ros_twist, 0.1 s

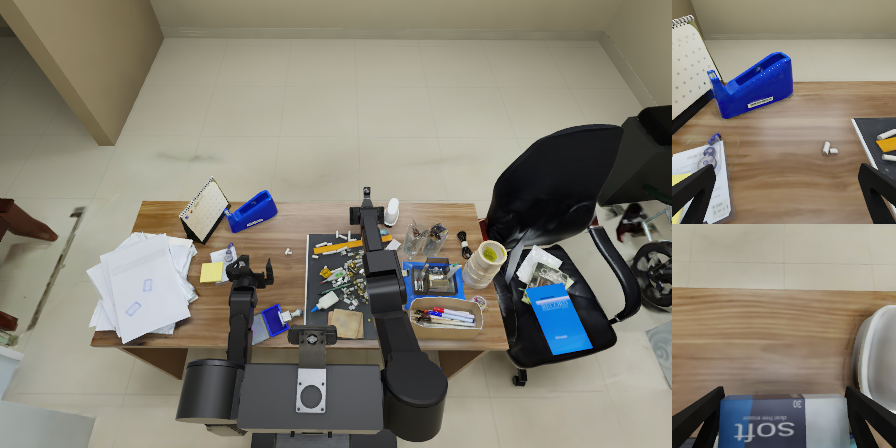R 709 -159 65, 57 -4 -82, 0 -100 4, 84. L 450 232 165, 94 -1 -33, -1 -100 0, 99. Camera -108 -45 1263, 54 0 -84, 1 -100 0

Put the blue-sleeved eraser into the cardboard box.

right_twist: {linear: {x: -0.079, y: -0.011, z: 0.042}, angular: {x: 0.01, y: -0.04, z: 0.01}}
right_gripper: {position: 0.070}
left_twist: {linear: {x: 0.000, y: 0.000, z: 0.000}, angular: {x: 0.00, y: 0.00, z: 0.00}}
left_gripper: {position: 0.099}
